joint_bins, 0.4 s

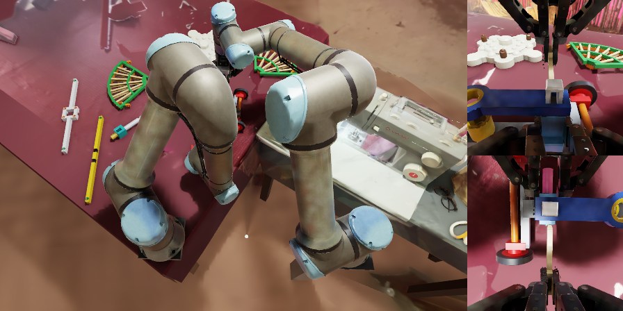R joints 114 -57 79 -119 -93 29, 607 105 114, 10 1 -99, 7 100 1, 6. L joints 36 -54 145 -228 -48 149, 520 110 62, 86 -6 -50, -7 -100 -1, 25. Camera -198 44 975, 47 3 -88, 3 -100 -1

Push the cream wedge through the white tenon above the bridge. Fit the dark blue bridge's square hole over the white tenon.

130 126 131 126 123 131 0 128 128 128 128 128 128 0
